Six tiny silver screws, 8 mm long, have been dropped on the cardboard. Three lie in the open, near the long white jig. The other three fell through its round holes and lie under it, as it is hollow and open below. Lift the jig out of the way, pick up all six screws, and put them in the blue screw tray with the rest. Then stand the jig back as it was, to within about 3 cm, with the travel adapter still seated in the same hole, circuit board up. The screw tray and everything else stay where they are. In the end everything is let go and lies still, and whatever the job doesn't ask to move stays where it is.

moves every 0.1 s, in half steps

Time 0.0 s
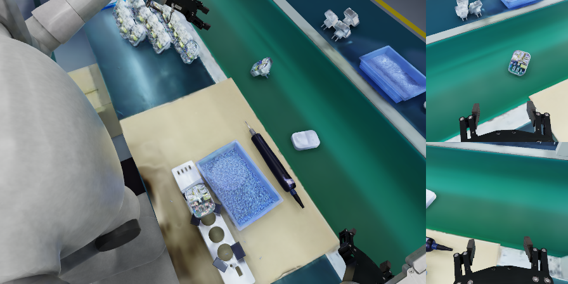C562 R577634261560558554565503424071e465626213 L494629430582557508508503400071e382607373

R501496507499498497500e504498497
R500482527496490494500e513496487
R496464552492478485500e528490471
R491448576488466479500e539484457
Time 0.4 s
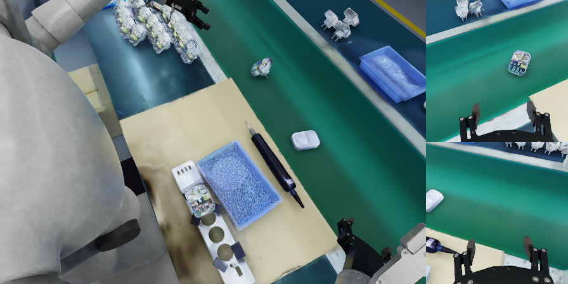C562 R576630268558556559573496432071e468625210 L494629430582557508508503400071e382607373

R476446593486458475500e551476447
R459448605483450471500e558466437
R435466608478444473500e565454432
R413488602474440476500e570442427
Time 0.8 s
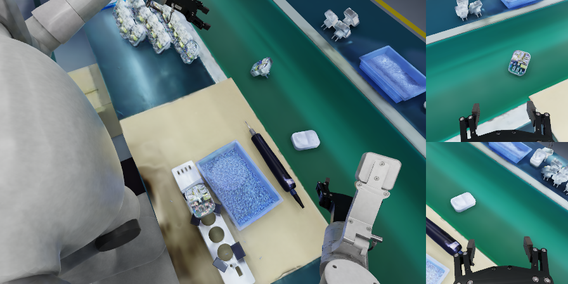C562 R565622290543555571590474465071e479617197 L494629430582557508508503400071e382607373

R393512585472438479500e567428424
R378540557471440486500e563416424
R367564525470442492500e556406427
R364582490469448500500e549398433
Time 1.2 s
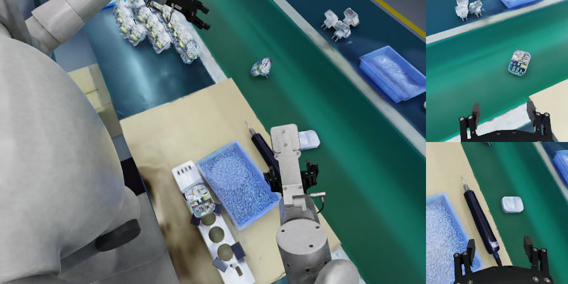C562 R538631301516566573593466511071e491601183 L494629430582557508508503400071e382607373

R369592457468454506500e541392440
R378590430468462511500e532392449
R390584407468470515500e522392455
R402572397471478519500e512396463
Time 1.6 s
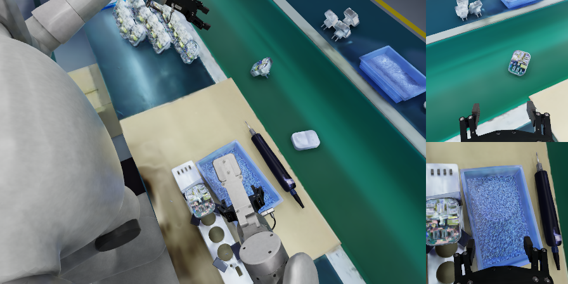C562 R512649287490580559589481541071e497580173 L494629430582557508508503400071e382607373

R418556395473486518500e504404470
R435542403479492516500e498416477
R449528419482498513500e495430484
R464518437487500509500e495448488
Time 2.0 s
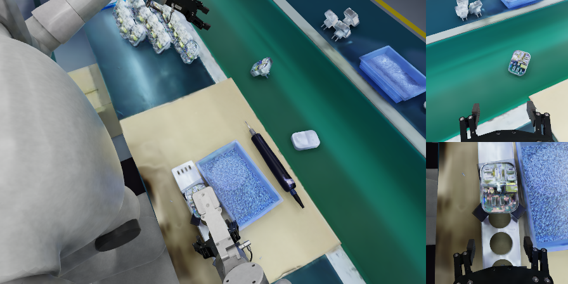C562 R499657270478586546588498547071e497565169 L494629430582557508508503400071e382607373

R480508463493500505500e496470494
R493502483e497488496
R497500496
R496502498
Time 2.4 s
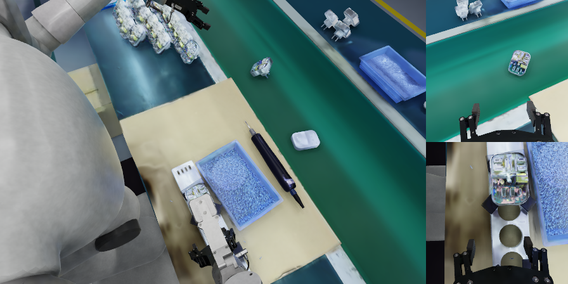C562 R497658266477587544588500547071e496562168 L494629430582557508508503400071e382607373

hold
hold
hold
hold
R500512496500500500460
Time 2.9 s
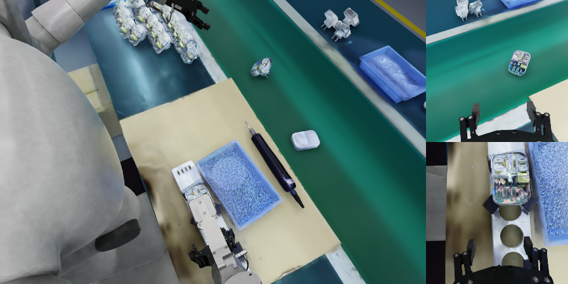C562 R497658266477587544588500547065e496562168 L494629430582557508508503400071e382607373

R498526490500500500460
R496534496500500500471
R491534504499500502491
R488532514
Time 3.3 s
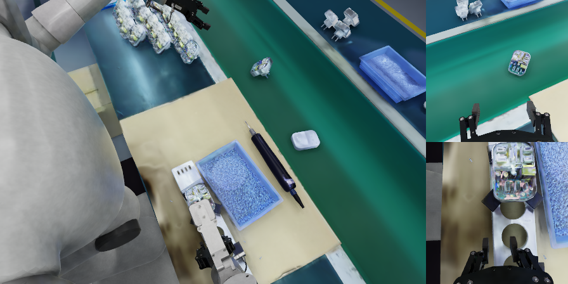C562 R497664266477587544588500547031e496566169 L494629430582557508508503400071e382607373

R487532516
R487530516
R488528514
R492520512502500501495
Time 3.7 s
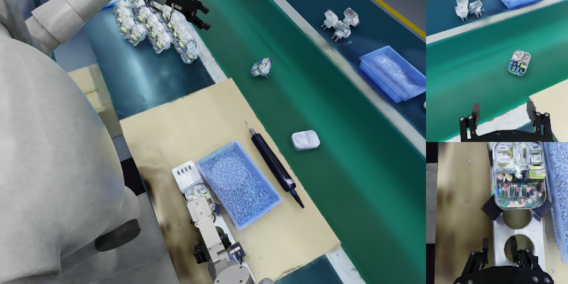C562 R495670269476587544588500547030e497573170 L494629430582557508508503400071e382607373

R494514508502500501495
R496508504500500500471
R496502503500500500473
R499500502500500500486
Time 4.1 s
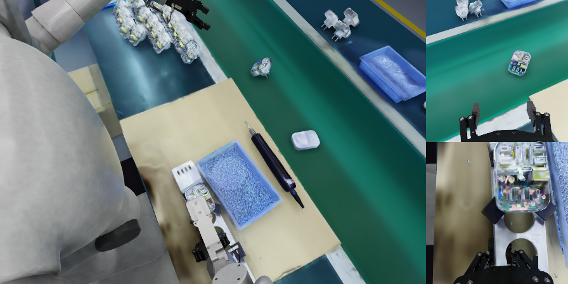C562 R494671269476586544588500547015e496575171 L494629430582557508508503400071e382607373

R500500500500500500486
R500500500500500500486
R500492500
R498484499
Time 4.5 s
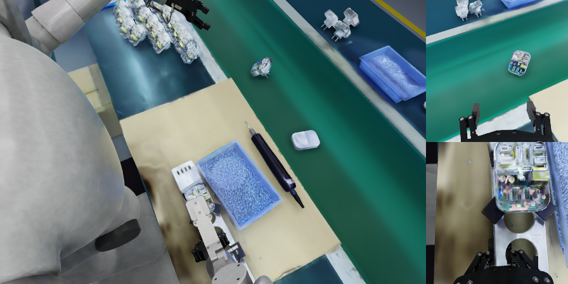C562 R494670269476586544588500547015e496574170 L494629430582557508508503400071e382607373

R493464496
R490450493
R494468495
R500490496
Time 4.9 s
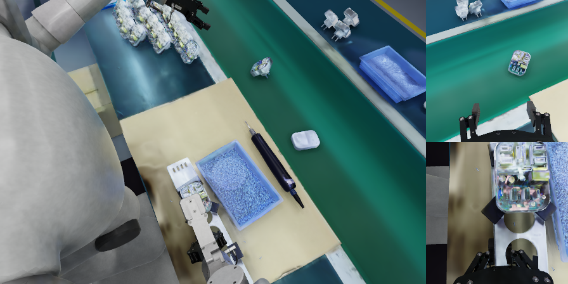C562 R492664268476586544588500547015e496569169 L494629430582557508508503400071e382607373

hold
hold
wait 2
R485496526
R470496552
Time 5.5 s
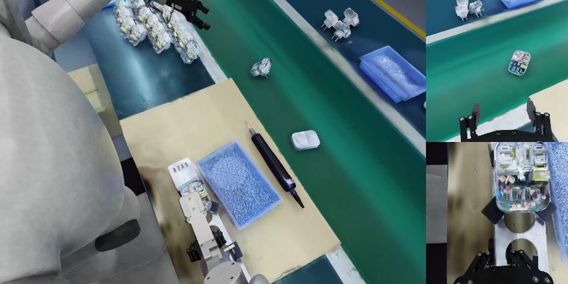C562 R491664270477587543588500547015e497572170 L494629430582557508508503400071e382607373

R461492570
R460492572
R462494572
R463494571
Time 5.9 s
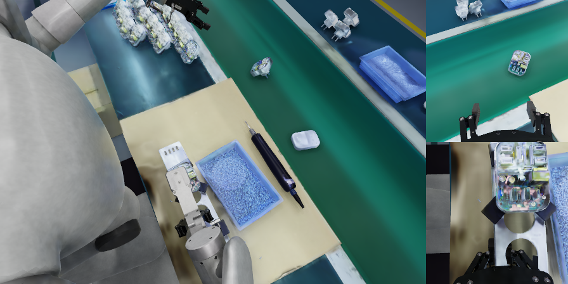C562 R484664283477587543588500547015e498587177 L494629430582557508508503400071e382607373

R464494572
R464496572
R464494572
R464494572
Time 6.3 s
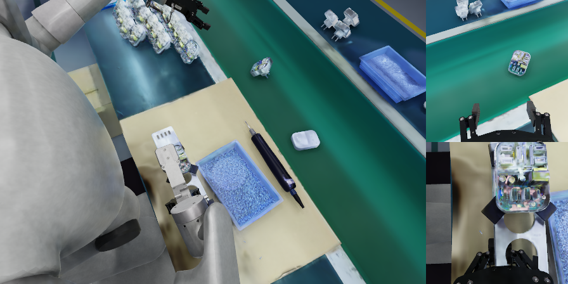C562 R477664296477587543588500547015e499601188 L494629430582557508508503400071e382607373

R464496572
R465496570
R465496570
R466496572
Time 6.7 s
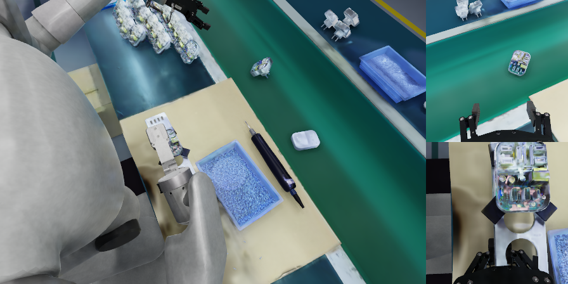C562 R470664309476587543588501547015e499611202 L494629430582557508508503400071e382607373

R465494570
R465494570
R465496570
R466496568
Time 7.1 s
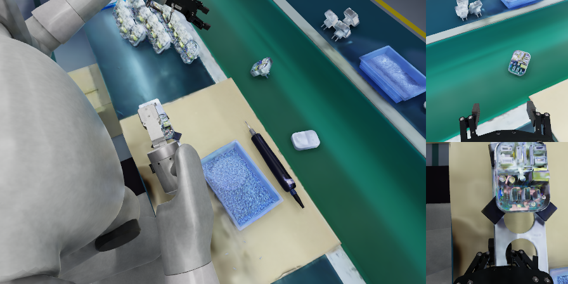C562 R464664322476587544588500547015e497617216 L494629430582557508508503400071e382607373

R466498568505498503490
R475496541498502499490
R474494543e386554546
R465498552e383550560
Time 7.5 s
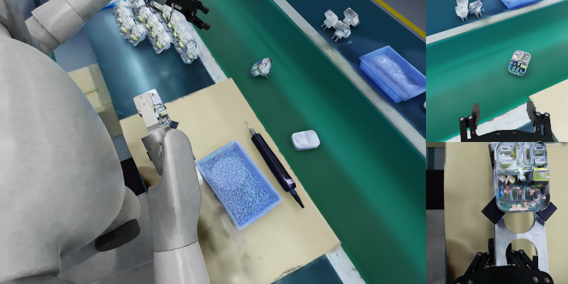C562 R462664331479587545588497547015e489623225 L494629430582557508508503400071e382607373

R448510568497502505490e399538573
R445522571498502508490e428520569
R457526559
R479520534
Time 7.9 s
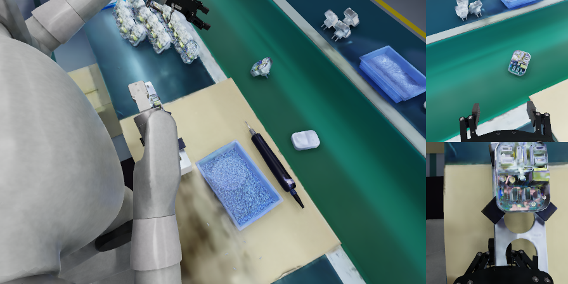C562 R454669343477587544589500546015e475627236 L494629430582557508508503400071e382607373

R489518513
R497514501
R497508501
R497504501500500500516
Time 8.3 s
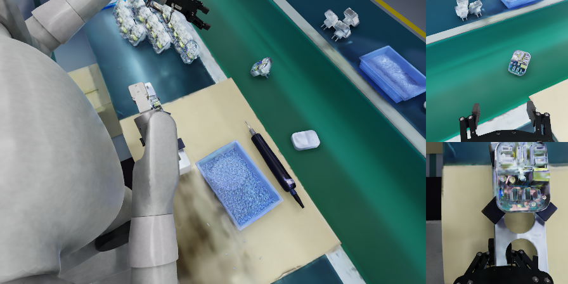C562 R453671343477587544589500546016e473628236 L494629430582557508508503400071e382607373

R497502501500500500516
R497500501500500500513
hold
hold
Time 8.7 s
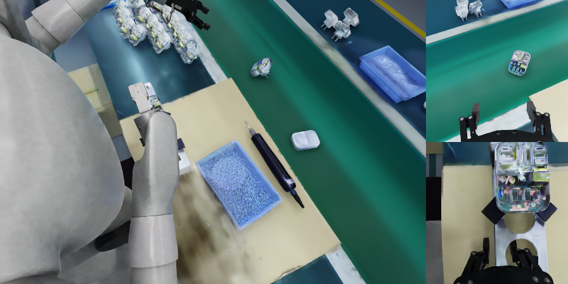C562 R453671344477587544589500546030e473628236 L494629430582557508508503400071e382607373

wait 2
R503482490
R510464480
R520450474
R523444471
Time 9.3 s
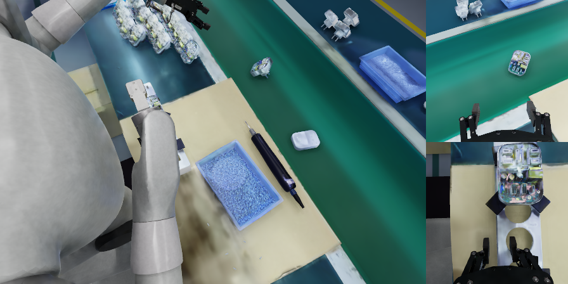C562 R455663339477587544588500547030e476627235 L494629430582557508508503400071e382607373

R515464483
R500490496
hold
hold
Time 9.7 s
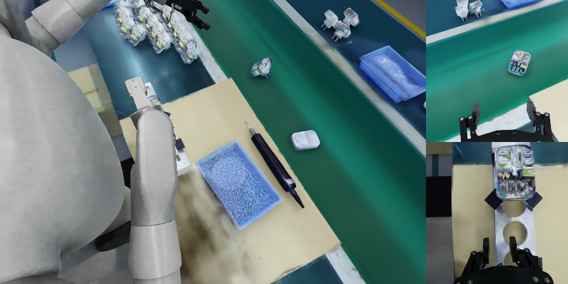C562 R456660338477587544588500547030e476627234 L494629430582557508508503400071e382607373

hold
R509498469494488495490
R519496440487474489490
R532496431488470483493
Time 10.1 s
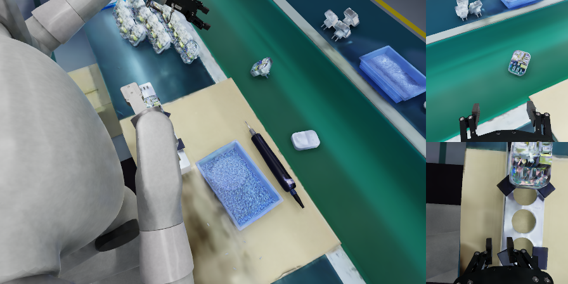C562 R456660330474589537582500557021e485624232 L494629430582557508508503400071e382607373

R537496431487472480500
R535496430486472479500
R538496432484472479500
R537506434484472479500
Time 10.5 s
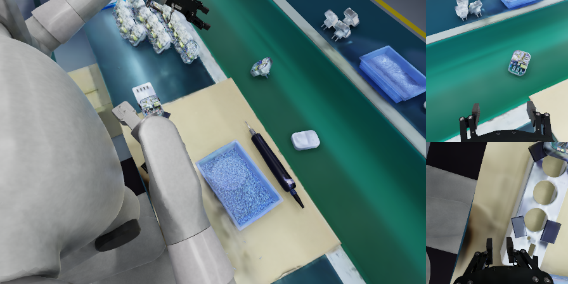C562 R460660316477594523567499574020e505614229 L494629430582557508508503400071e382607373

R538516436484474479500
R534524436485472481500
R533526438487470482500
R528526440488472483500
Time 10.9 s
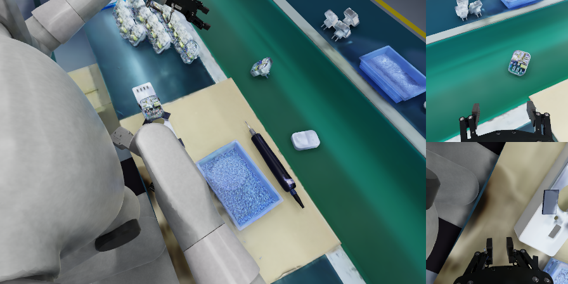C562 R465665303485598509551500586020e516603229 L494629430582557508508503400071e382607373

R523522449491476487500
R520518461492482489500e534456508
R515520474493486492500e531458522
R518520487494486490500
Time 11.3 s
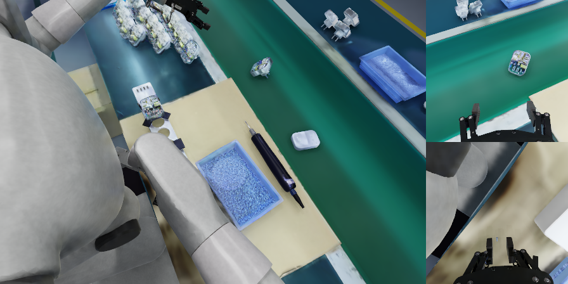C562 R468670295490600501539502592020e522596231 L494629430582557508508503400071e382607373

R511520492496486491500
R505516494496488494500
R504512493497492496500e514476525
R504510496497494496500e515470528
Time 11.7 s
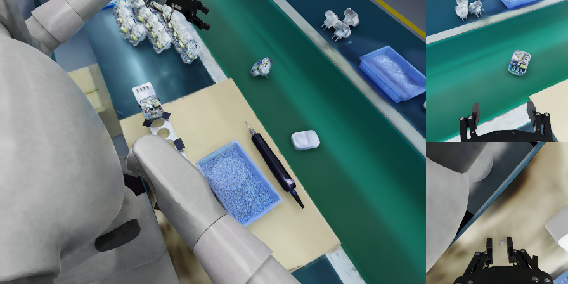C562 R468673293493600498533504594020e523593235 L494629430582557508508503400071e382607373

R511504501498494495500
R505506503
R502510501
R500514500e504490509
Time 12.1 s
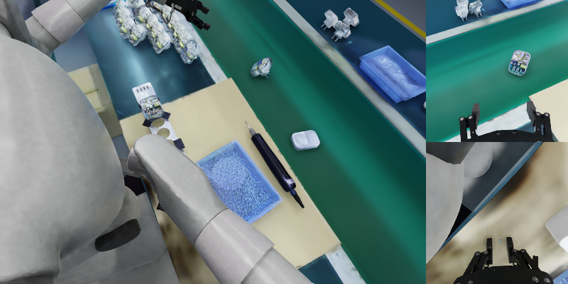C562 R469675293495600497531504595020e524591237 L494629430582557508508503400071e382607373

R498510499e505486512
R506502501
R505498503
R502498501
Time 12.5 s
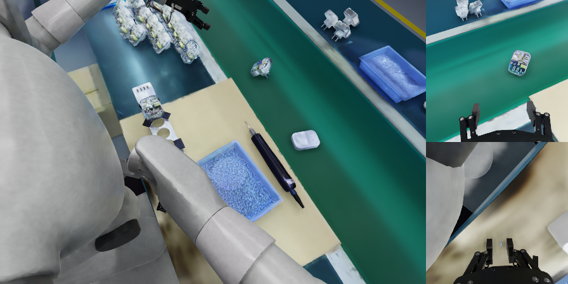C562 R469675293495600497531504595020e525590238 L494629430582557508508503400071e382607373

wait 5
R499502502500500500493
R501504503500500500493
R499506502500500500492
R499506502500500500495
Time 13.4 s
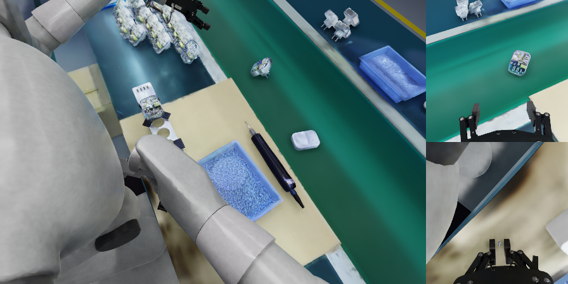C562 R469676293495600497531504595011e525590239 L494629430582557508508503400071e382607373

R498504499
R498504499
R498504499500500500492e504492506
R498502499500500500492e504492506
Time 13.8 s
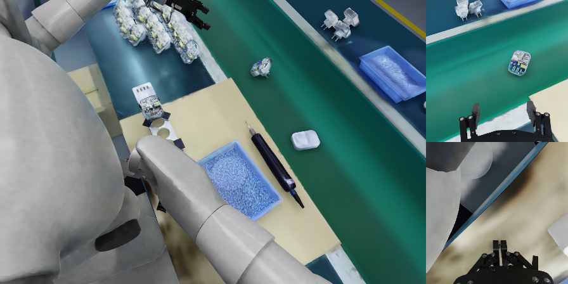C562 R469676293495600497531504595003e525590239 L494629430582557508508503400071e382607373

hold
hold
hold
hold
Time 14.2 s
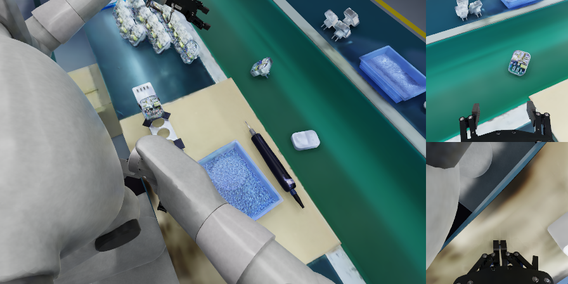C562 R469676293496600497531504595002e525589240 L494629430582557508508503400071e382607373

R500490500
R500478500
R501458503
R503446504
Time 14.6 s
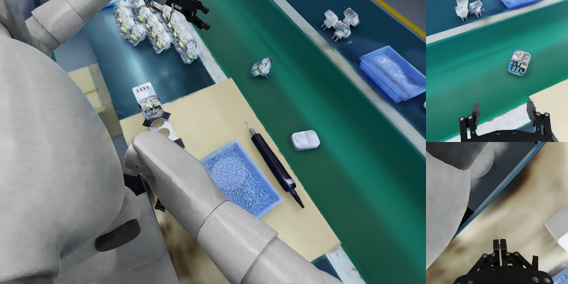C562 R469671293495600497531505595002e526587240 L494629430582557508508503400071e382607373

R504464504
R504488504e507482504
Re505488503
R504498500
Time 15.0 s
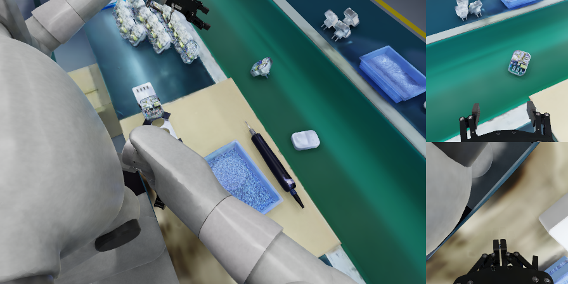C562 R469668294495600497531504595002e528583241 L494629430582557508508503400071e382607373

hold
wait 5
R530492499500492500499
R558486500503484499499
R579482499502484496499
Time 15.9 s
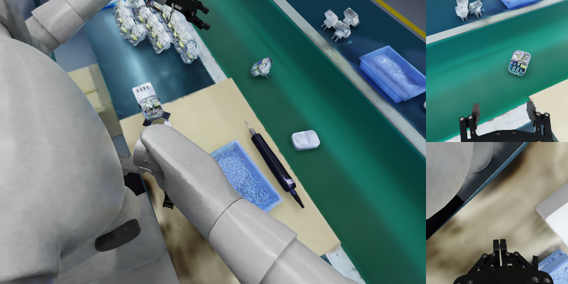C562 R476666293495600498523503597002e530578238 L494629430582557508508503400071e382607373

R550488498502492496499e516452486
R551488501502490496499e514448489
R565484499502482496499
R580480500502484496499
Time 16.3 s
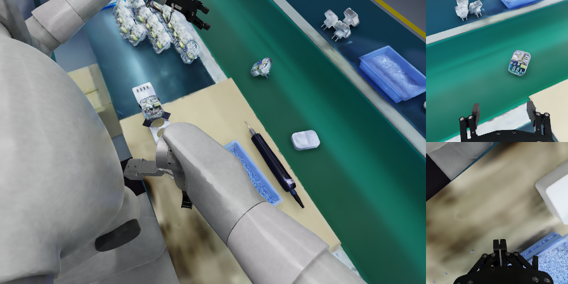C562 R486663293496600498512502599002e533568234 L494629430582557508508503400071e382607373

R552488499500492496499
R554492500500490496499e505458489
R564494498501482498499e504450484
R582488501503482495499
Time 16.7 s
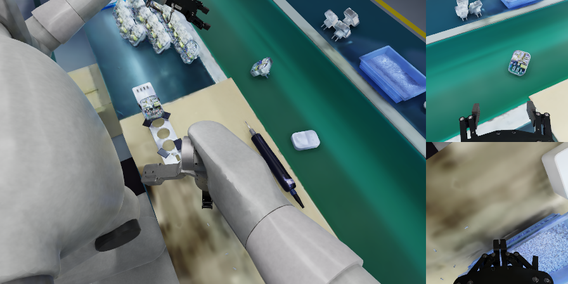C562 R498661293498600499501501600002e534561230 L494629430582557508508503400071e382607373

R580496500502484496499
R580506500502484496499
R580512497502484496499
R548508497501490498499
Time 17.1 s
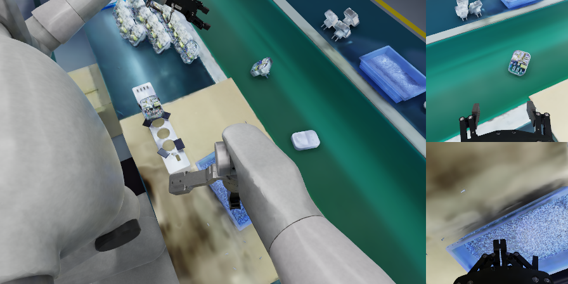C562 R513663292500600500489500599002e534557226 L494629430582557508508503400071e382607373

R523524498e501498507
R513538500e501508516
R510534498
R501518498500500500518
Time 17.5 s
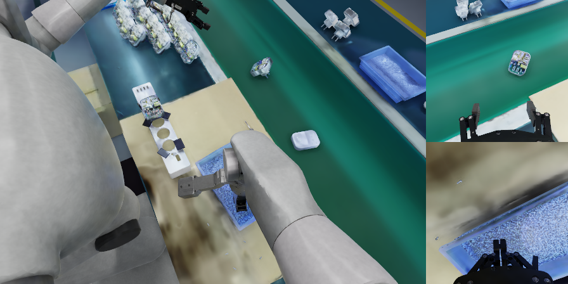C562 R515668292500600500489500599003e534557227 L494629430582557508508503400071e382607373

R496506498500500500518
R498472499500500500514
R498442499
R504454504
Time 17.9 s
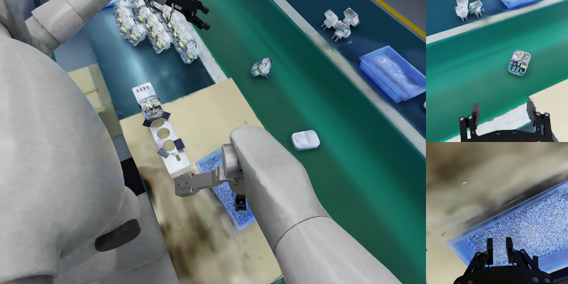C562 R515662292500600500489500599019e533555225 L494629430582557508508503400071e382607373

R504482504
hold
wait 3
R496496471
R488492443
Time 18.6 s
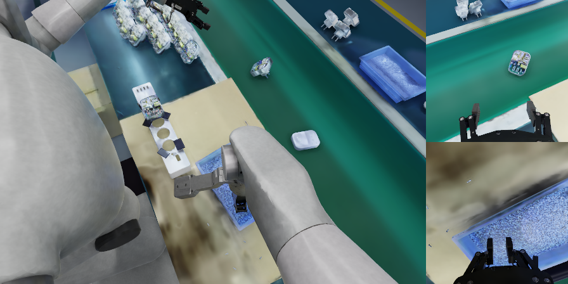C562 R514660289500600500488500599019e533553222 L494629430582557508508503400071e382607373

R489492437
R491498437
R489504432
R488506438
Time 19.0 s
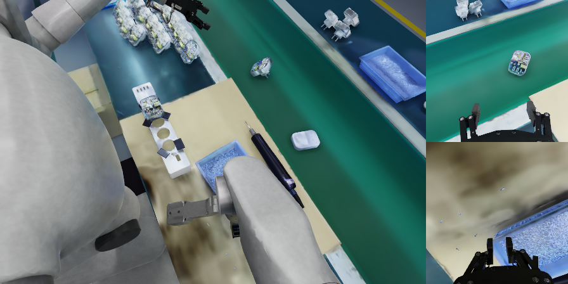C562 R512660276500600500488500599019e530552210 L494629430582557508508503400071e382607373

R488518443
R491532442
R487534442
R487536455e479538456
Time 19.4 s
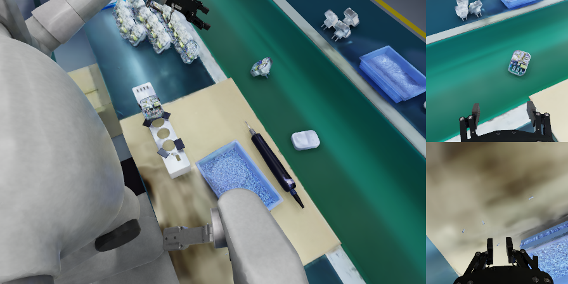C562 R511666264502600501488500599019e527554200 L494629430582557508508503400071e382607373

R490534470e482544464
R486532475
R490526479
R495522484
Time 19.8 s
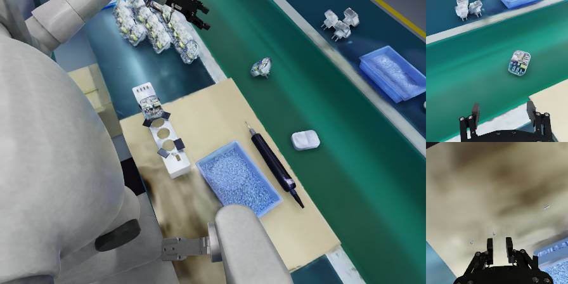C562 R509671261500600501489500599019e525559196 L494629430582557508508503400071e382607373

R496518487e489522486
R496514489e488524483
R494512490
R496512494
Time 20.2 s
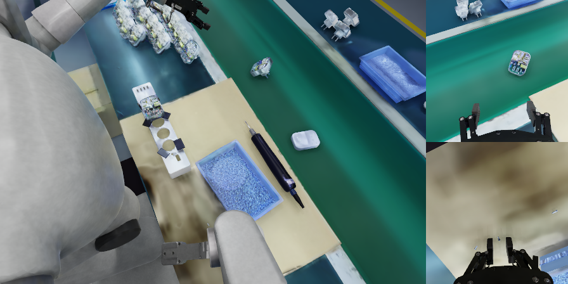C562 R509673259500600500489500599019e523562194 L494629430582557508508503400071e382607373

R499514497
R498516499
R496512498
R496506498e497512496
